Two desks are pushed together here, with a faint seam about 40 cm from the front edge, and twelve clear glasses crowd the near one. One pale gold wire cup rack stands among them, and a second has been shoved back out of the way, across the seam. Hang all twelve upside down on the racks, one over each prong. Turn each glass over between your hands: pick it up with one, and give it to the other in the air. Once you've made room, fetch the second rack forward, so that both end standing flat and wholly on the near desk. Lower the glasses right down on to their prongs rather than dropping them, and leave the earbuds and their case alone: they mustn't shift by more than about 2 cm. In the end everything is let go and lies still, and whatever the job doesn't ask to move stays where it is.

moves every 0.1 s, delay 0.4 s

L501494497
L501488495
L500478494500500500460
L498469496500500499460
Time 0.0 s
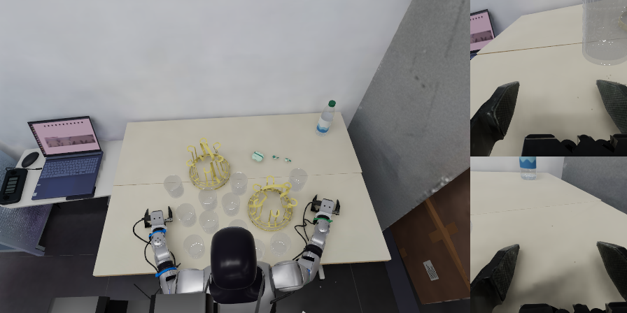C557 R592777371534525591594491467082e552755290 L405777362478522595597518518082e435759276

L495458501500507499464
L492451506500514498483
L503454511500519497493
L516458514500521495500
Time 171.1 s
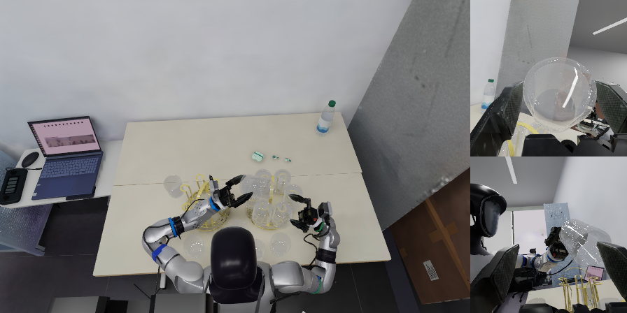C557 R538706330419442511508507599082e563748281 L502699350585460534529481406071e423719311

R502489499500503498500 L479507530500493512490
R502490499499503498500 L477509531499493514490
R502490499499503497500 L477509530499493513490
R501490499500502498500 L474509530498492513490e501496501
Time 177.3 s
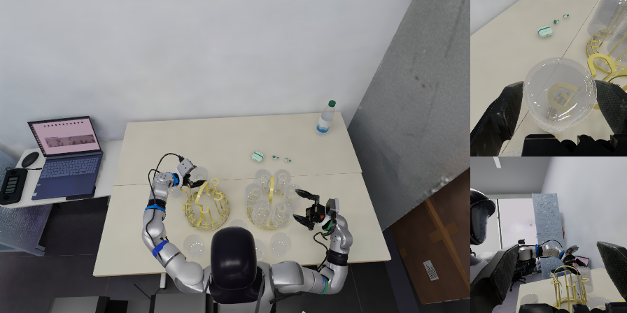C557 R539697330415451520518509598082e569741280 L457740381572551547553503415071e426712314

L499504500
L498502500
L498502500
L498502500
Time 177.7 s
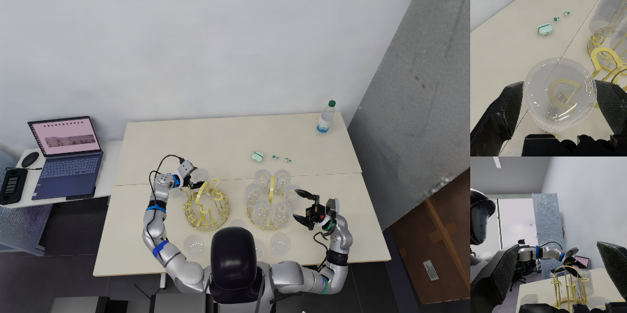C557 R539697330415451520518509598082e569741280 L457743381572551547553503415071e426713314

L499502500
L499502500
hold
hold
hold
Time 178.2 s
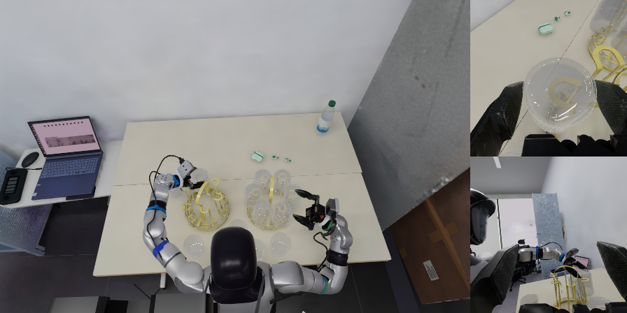C557 R539697330415451520518509598082e569741280 L457743381572551547553503415071e426714314

hold
L500501500
L500502499
L500502499500500500514
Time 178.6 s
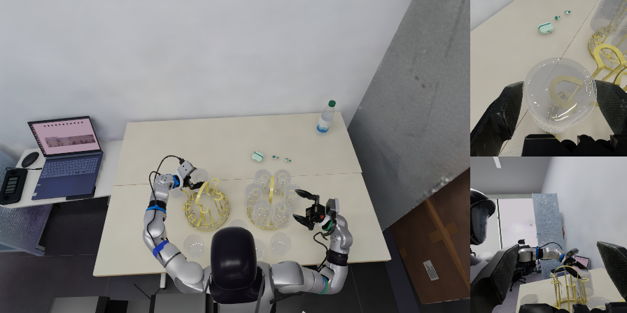C557 R539697330415451520518509598082e569741280 L456743382572551548553503416071e426714314

L500501499500500500512
L499501500499500501509
L499503499
L499503499
L499502499
hold
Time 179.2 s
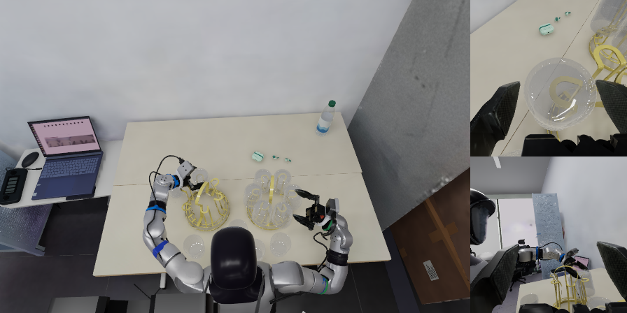C557 R539697330415451520518509598082e569741280 L457743382572550548553504415081e426714314

hold
hold
L494494497
L488487493
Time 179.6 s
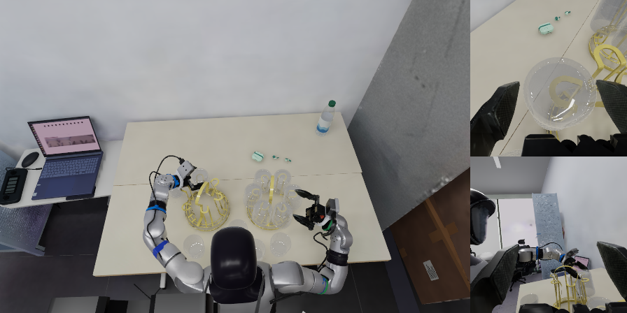C557 R539697330415451520518509598082e569741280 L457743382572551547553503415081e426714314

L483482490
L485480488
L480480486501501499500
L473480484
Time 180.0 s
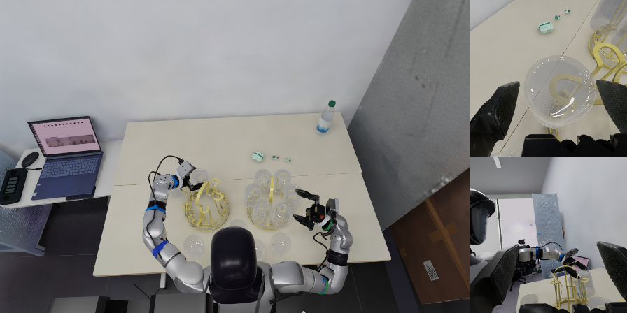C557 R539697330415451520518509598082e569741280 L454742381571551548554504416081e425713313

L481486489
L480491490503501497500
L472496488504500495500
L462496486505498494500
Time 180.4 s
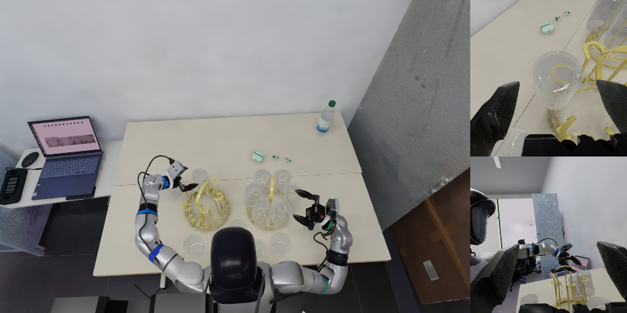C557 R539697330415451520518509598082e569741280 L446735375571551548554504416081e421710308

L475496490504499495500
L479504489505499495500
L476513486505499495500
L470518482506498495500
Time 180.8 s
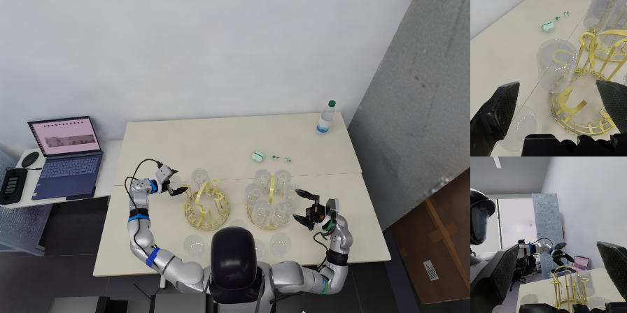C557 R539697330415451520518509598082e569741280 L436733370573548549554504416081e418710304

L480508489506498496500
L485512488506498496500
L488520485505499496500
L486528480505498496500
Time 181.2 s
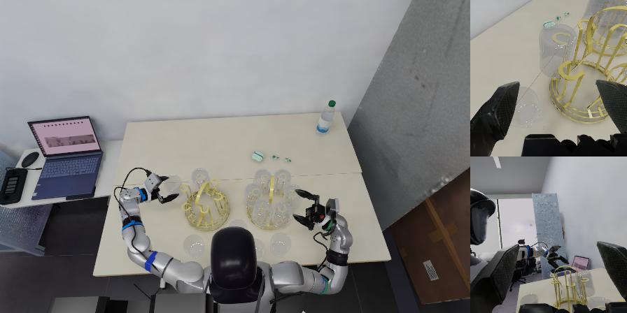C557 R539697330415451520518509598082e569741280 L428738365574543552555505417081e416713301

L491526479506498496500
L495526478506498496500
L497526477506499496500
L497515485505498497500
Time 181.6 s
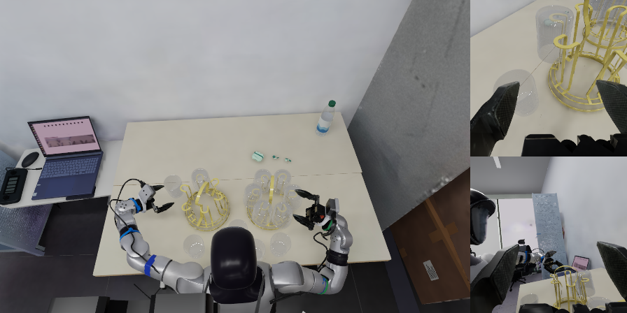C557 R539697330415451520518509598082e569741280 L424746359575538554556506418081e414719297

L498514483504498497500
L498518476503498497500
L498524469503498497500
L498515479503498498500
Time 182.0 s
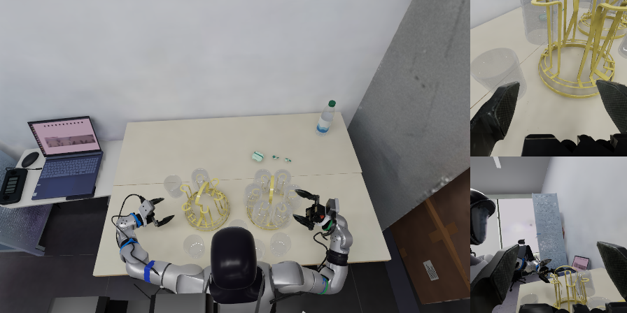C557 R539697330415451520518509598082e569741280 L424756351577532556557507418081e413724291

L501512477503499498500
L501513471
L502517463500499498500e497507473
L500511474e498506478
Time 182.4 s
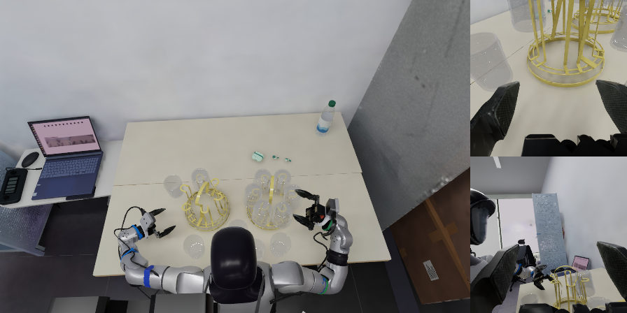C557 R539697330415451520518509598082e569741280 L424763342577529557557506418081e412727286

L503505472
L505500468500500501500
L507503458
L505501470499500499500
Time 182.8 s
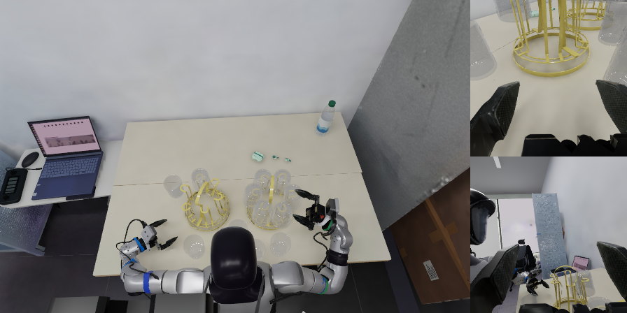C557 R539697330415451520518509598082e569741280 L426769331578526557558504419081e412728280

L507496470497500500500
L507489467495499501500
L509487462494500501500
L515481465493500501500
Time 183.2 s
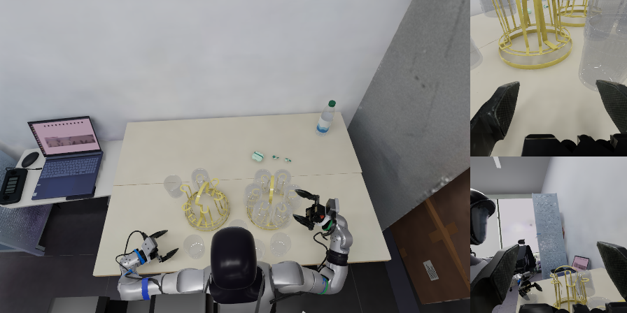C557 R539697330415451520518509598082e569741280 L429769321578526557558505418081e411725274

L517474467491500503500
L518481477493500502500
L518495486495499499500
L510504492496498499500
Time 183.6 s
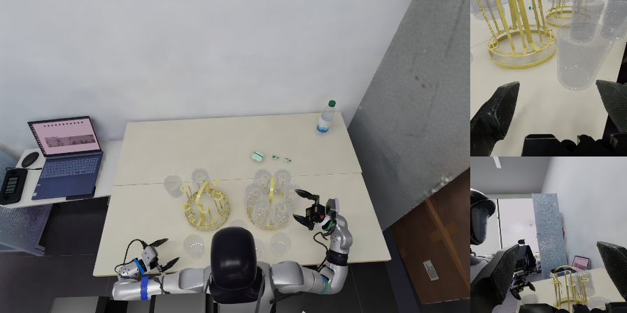C557 R539697330415451520518509598082e569741280 L431763311577530557559503419081e411716272

L505508492495500500500
L502511493495499500500
L502512495495499500500
L502512495496499501500
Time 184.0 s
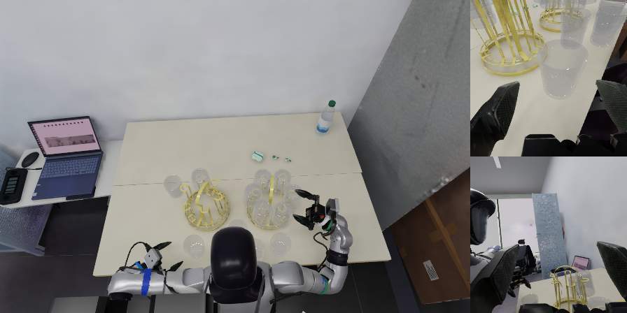C557 R539697330415451520518509598082e569741280 L437758308576534555558502419081e411707275

L501512495496499501500
L501510494496500501500
L499508494496500501500
L499506493496499501500
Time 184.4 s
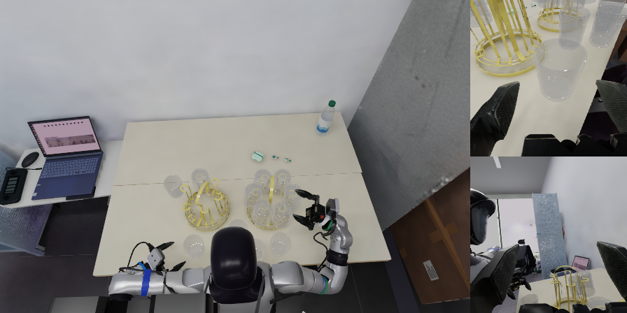C557 R539697330415451520518509598082e569741280 L438760309576533555558501419081e411708274

L498505493496499500500
L499505492496499500500
L498505492496499500500
L498504494497499500500
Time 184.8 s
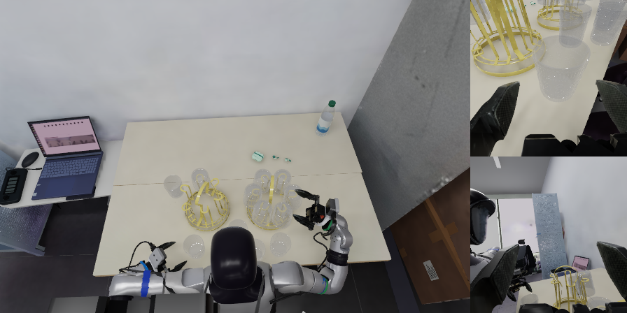C557 R539697330415451520518509598082e569741280 L439761309576534555558502419081e411709274

L499502496
L499501498
hold
hold
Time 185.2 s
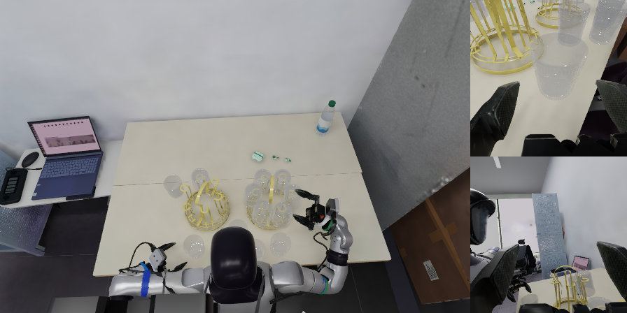C557 R539697330415451520518509598082e569741280 L439762308576535554558500419081e411709274

hold
hold
R501501500499500501500 L505503502
R502503500499501503500 L509506505
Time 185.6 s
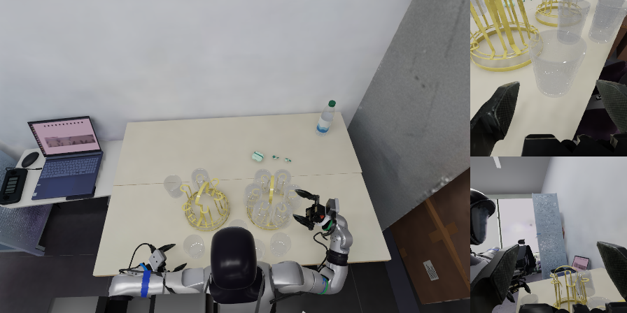C557 R539697330415451520518509598082e568741279 L438762307576535554558499419081e411709274

R503504500499501504500 L517510508
R503505499500502505500 L521510511
R503506499500502506500 L524511513
R504507499500502507500 L525511513
R504508500499502507500 L524510513
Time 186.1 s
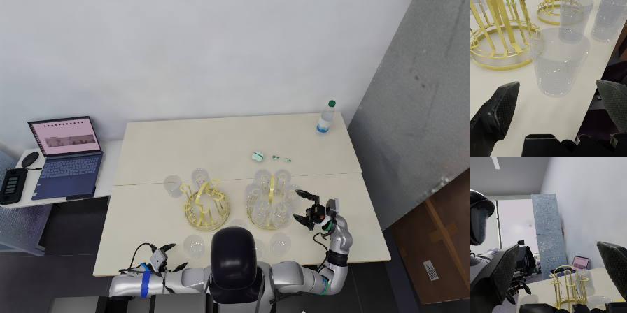C557 R540698330416449521518511598082e568742279 L440764309575536555560499420081e411710273

R504509500499503507500 L523509512
R504510500499503508500 L518507510
R504510499499503509500 L514504508
R504511499499503509500 L508501505
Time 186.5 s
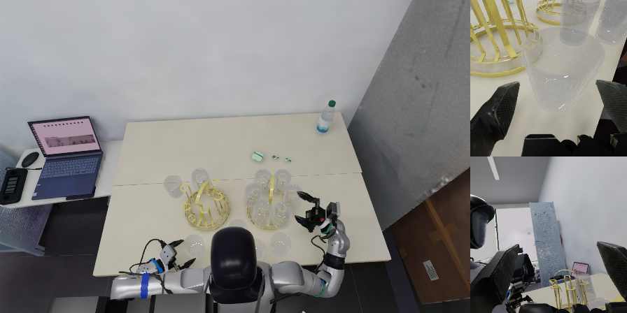C557 R541700330422443524520513597082e565746277 L447768314575536555559498420081e410713273

R504511499498504509500 L505498503
R503511499499504509500 L503497503501501500477
R503511498499503510500 L503497503502501500477
R502510498499503510500 L503497503502501500484
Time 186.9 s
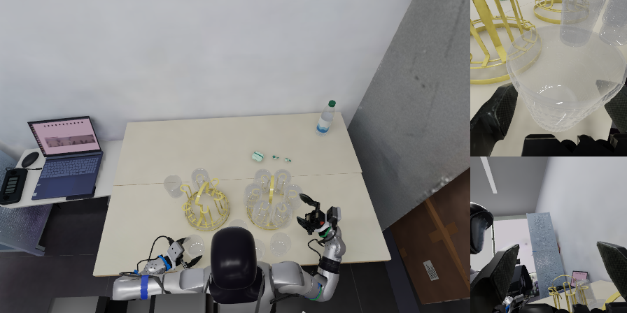C557 R544704329430434528522517596082e561750274 L452771316575537554559498419081e410715273

R501510498499503509500 L503497503502501500484
R500508498499503509500 L503488502502501500484
R499508498499503509500 L502480502
R498507498499502509500 L501469501
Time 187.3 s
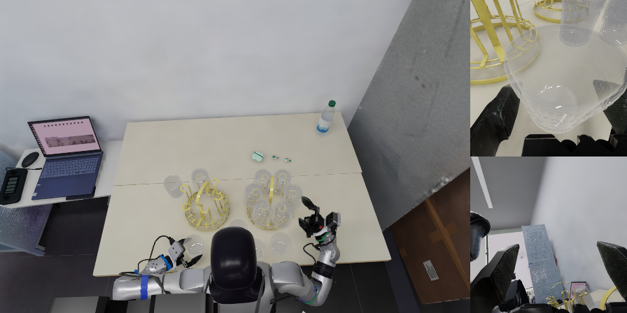C557 R546708329440427533525523594082e556753271 L452771316575537554559498419075e410715273

R497505498499502508500 L501463501502500497490
R496504498499502508500 L505475506505499490490
R496503498500502508500 L511488509508499483490
R495501499500501508500 L516495510509500478490
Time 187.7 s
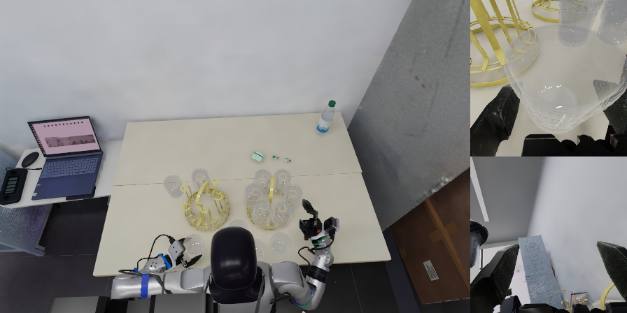C557 R547711328451421537527527592082e550756269 L452767316575540552557499418075e410712274

R495499500500501507500 L515493511510501479490
R494497500500500505500 L517487509509501479490
R494496500500500503500 L518482507508501478490
R493493502 L518471506507501477490
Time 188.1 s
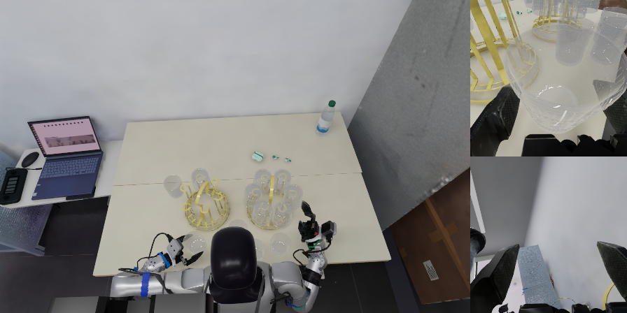C557 R547712328460417540527531591082e546758267 L455761318580523555558495418075e411714274

R493491503 L520465506505502476490
R495493502 L522461505503503477490
R496496500 L525460505501504478490
R496498500 L521469503500504483490
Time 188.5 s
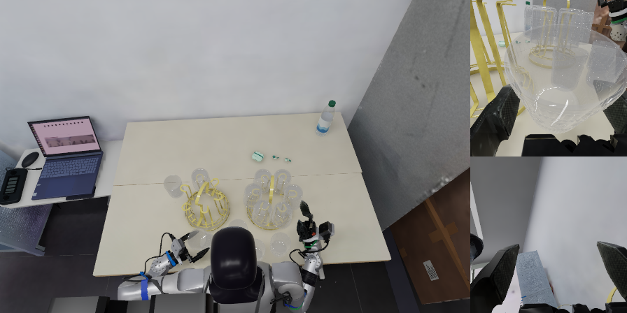C557 R546711328464416541528533590082e543759267 L462757321583497555554489417075e411725272

R496498499 L523470504499504484490e504512502
R496498499 L525469506499504484490
R497499499 L526467507500505484490
R498499500 L527467508499506484490
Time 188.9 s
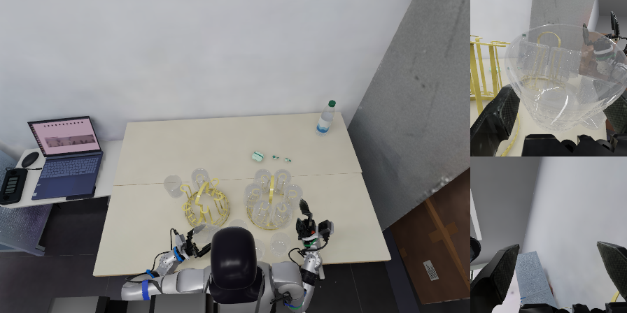C557 R546710329464416542528533590082e543759267 L469745323582475551547479414075e412730273

Re496502503 L529468508498506484490
Re496502503 L529470507497506484490
L530472507496507485490
L531471508495507485490
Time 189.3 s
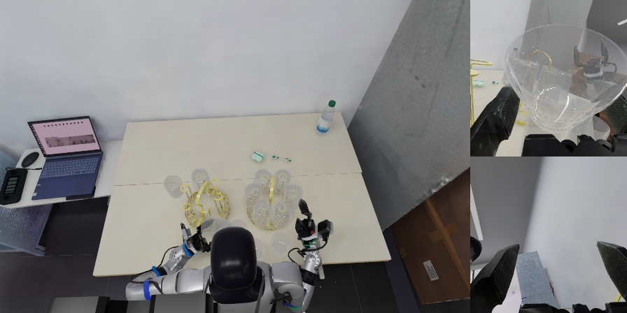C557 R545709329464416541527533591082e543759268 L478737326579462548538470413075e414736276

L532470508495507485490
L532471506495508486490
L532471506495508487490
L533470507495508487490
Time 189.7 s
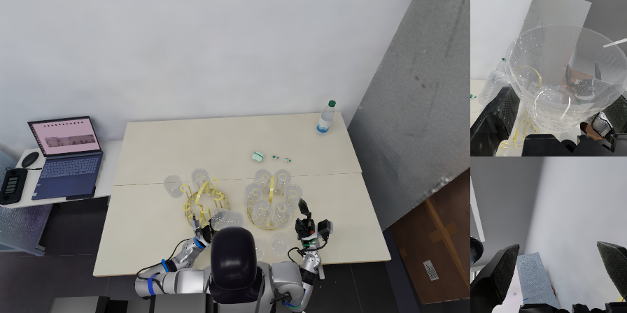C557 R545709329465415540526532591082e542759268 L488728330575451545527461412075e419743283

L523479505496505491490
L522480504496505492490
L525476504495505491490
L532469504495507489490
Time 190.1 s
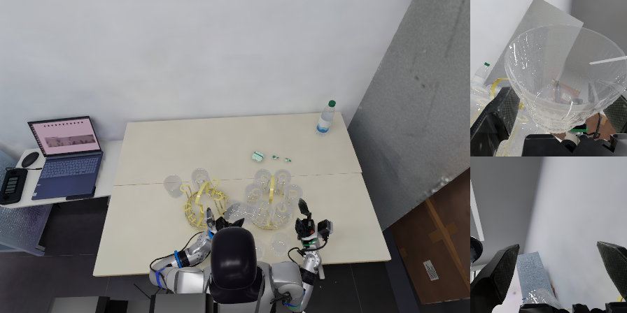C557 R545709329464416541526533591082e542759268 L500719334570442542512452413075e427750292

L522477503496505492490
L522478502496505492490e530504512
L525474502495505491490e536503512
L530468501496506490490
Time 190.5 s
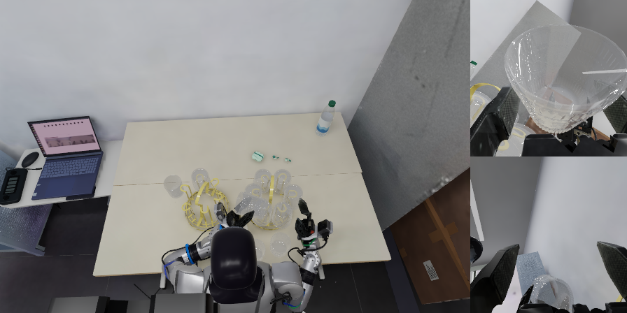C557 R545709329464416540526533591082e542759268 L509712337566438542503446416075e437753299

L517476501498504494490
L514480500498503494490
L513480499498503494490
L515476498498504493490
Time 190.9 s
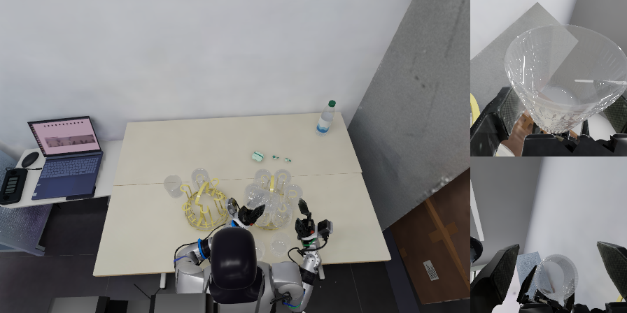C557 R545709329465416540526533591082e542760268 L518706339564436543493439421075e448754304

L511479499499503494490
L507483498500502494490
L505484497500502495490
L504484497500502495490
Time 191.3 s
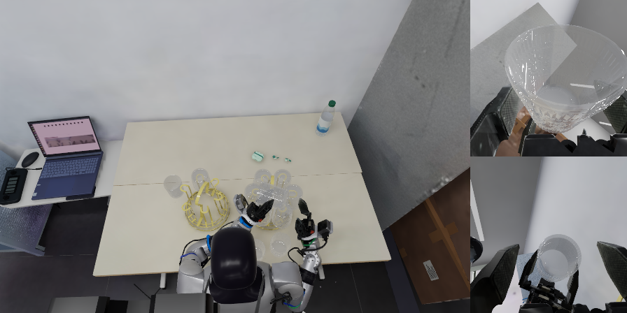C557 R545709329465416540526533591082e542760268 L524702340563436544488436424075e455753307

L505482496501502495490
L505483496501502495490
L504483496501502495490
L504483495500502495490
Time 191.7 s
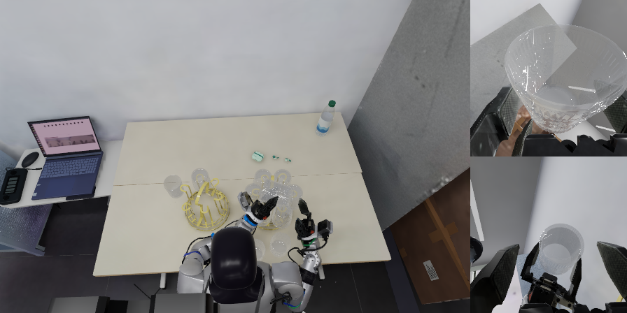C557 R545709329465416540526533591082e542760268 L527700341562436545486434426075e460752308

L503485495501502495490
L501487495502501496490
L499488495502501496490
L498487494503502496490
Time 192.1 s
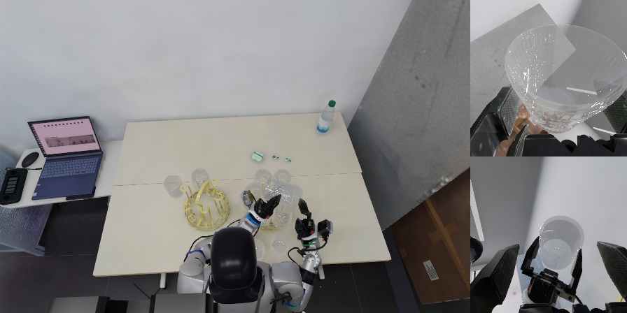C557 R545709329465416540526533591082e542760268 L529698342561436546484433428075e462751309

L498487493503502496490
L499487493503502496490
L499491494502501497490
L499493496
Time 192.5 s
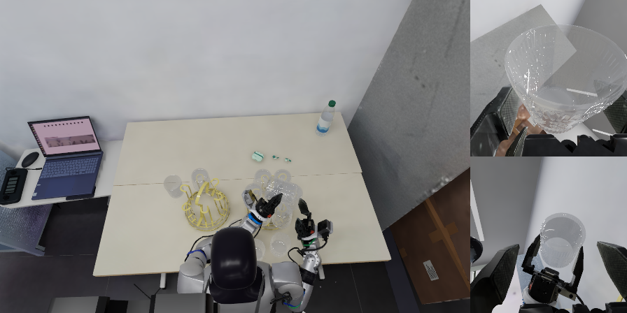C557 R545709329465416540526533591082e542760268 L529698342561436547484432428075e463751309

L499496498
L499498499
hold
hold
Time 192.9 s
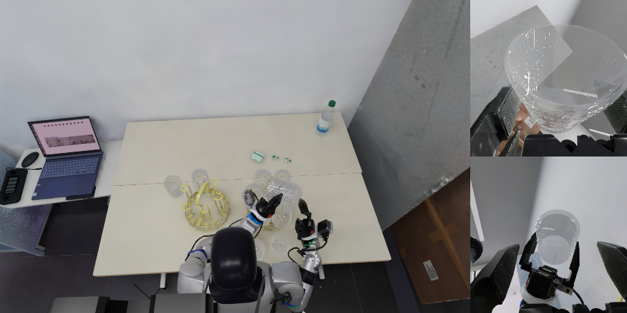C557 R545709329465416540526533591082e542760268 L529695341559433545481434427075e464750309

hold
hold
R498497502
R497493504
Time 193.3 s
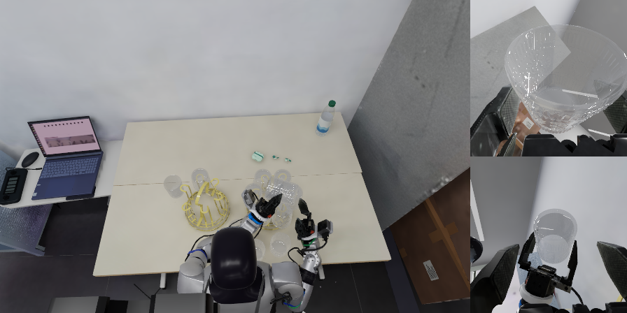C557 R545709329465416540526533591082e542760268 L529695340559432544480435427075e464750310

R494486507
R492481510
R491477511
R491475511
R491477511
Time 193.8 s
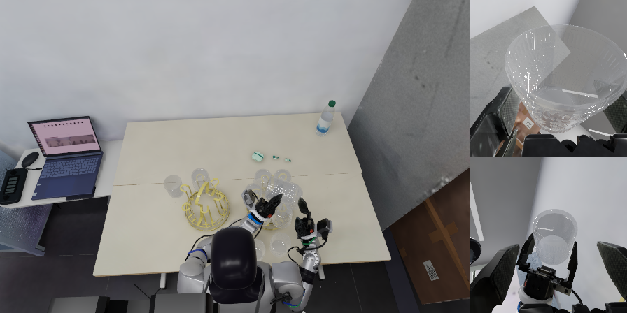C557 R544707330464416541527533591082e543760270 L529695340559432544480435427075e464750310

R492479510
R495484508
R496488505
R498493503
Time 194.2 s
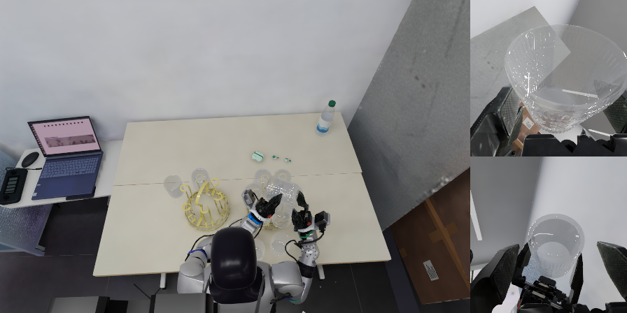C557 R540699334464416541527532591082e544760276 L529695340559432544480435427075e464750310

R498495502
R499497501501499501473
R499498500501499501473
R499499500501499500485
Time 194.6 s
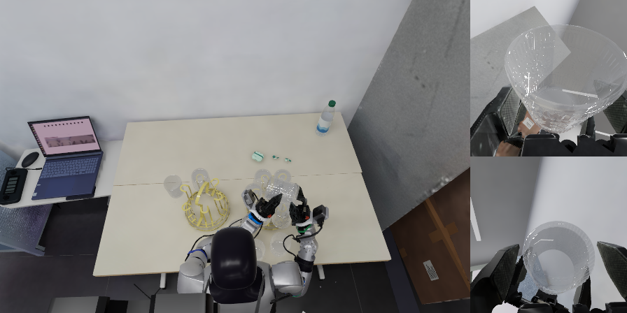C557 R539694336464416541528532590082e545760280 L529695340559432544480435427075e464750310

R499499499501499500486
R499499499501499500486
hold
hold
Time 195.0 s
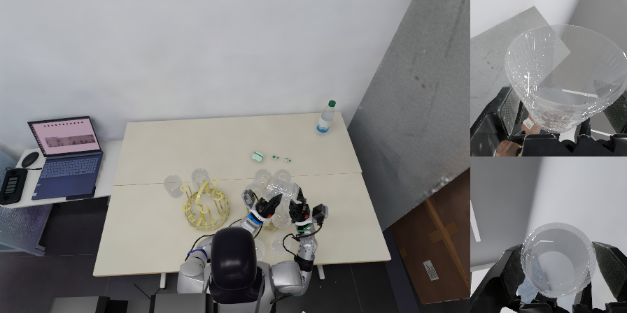C557 R539694337464416541528533590071e545760280 L529695340559432544480435426075e464750310

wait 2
L501500500500500500514
L501500500500500500508
L501500500500500500506
R502500501 L502501500
L502501500
R502500501 L501501499
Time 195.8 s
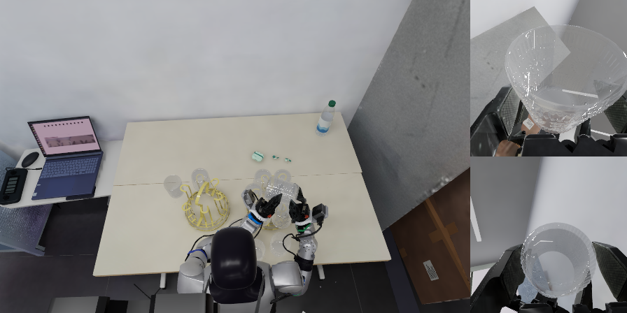C557 R538694336463416540526532591071e545760281 L529694340558432544480435426080e464750310

hold
hold
L497504497
L494508495
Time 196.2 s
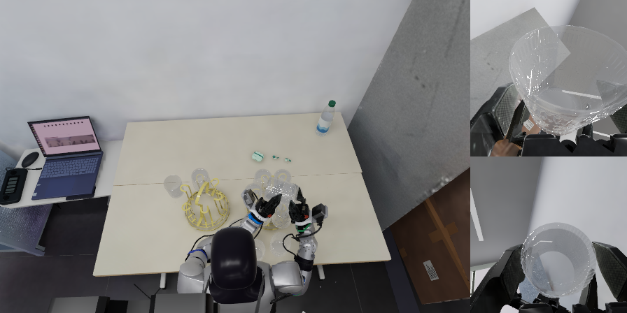C557 R538694336464416540526532591071e545760281 L529694341558432544480435427081e464750309

L487515490
L482520486
L480522484
L481519482
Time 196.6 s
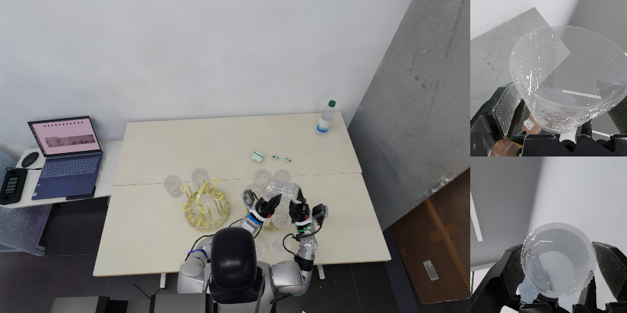C557 R538694337464416540527532591071e545760281 L528696340559432544481435427081e462751308

R494500505499499497490 L478520484502502502500
R489500511498498493490 L475521487503503504500
R482501519497497488490 L472523489505504510500
R478503525495496485490 L473523490507505514500
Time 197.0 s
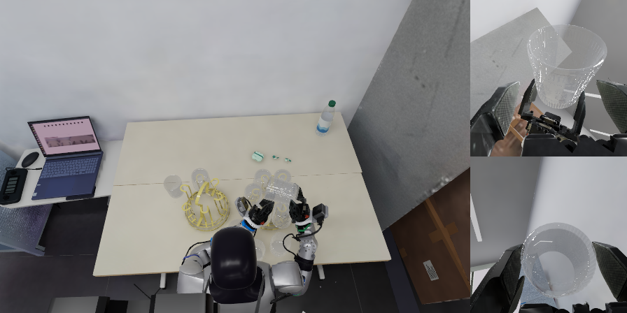C557 R539694337464416541527532591071e546759281 L522704336559433545481434427081e454755303

R474505529494496482490 L475521491508505517500
R471506532494495480490 L478519492508504518500
R480506524495497486490 L486511494505503511500
R480507524495498486490 L488510493505503511500
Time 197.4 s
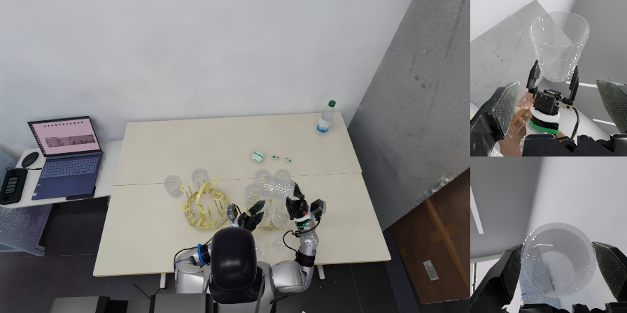C557 R533692341453421539527529592071e549757286 L513713332569439539488437423081e441754299

R476506526495497484490 L487514493506502513500
R480505521496498486490 L489512495505501511500e482487491
R480506523495498485490 L490513494506501512500
R477507526495498483490 L490515493508502515500
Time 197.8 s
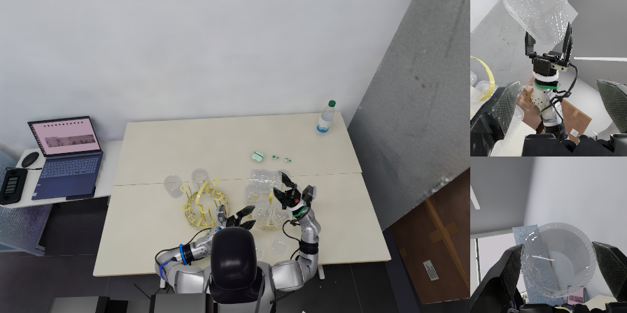C557 R525693349437433539528528592071e554752295 L507718329581450531495443418081e428747296

R471506529496497478490 L488522491510502520500
R471511530494497478490 L489522490510503520500
R472511529494498477490 L490522491510503520500
R472511528494498478490 L491522492510503520500
